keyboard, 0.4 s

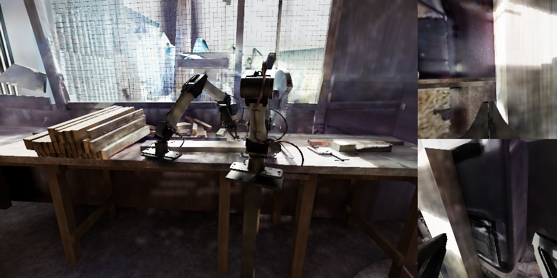R 254 329 948, 15 77 62, -19 63 -75, 90. L 160 307 1166, 38 86 -34, -5 -35 -94, 0. Camera 356, 0 27 96, 100 0 0

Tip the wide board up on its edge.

R> f10 w2 L> a1 f2 s25 k2 e1 j1
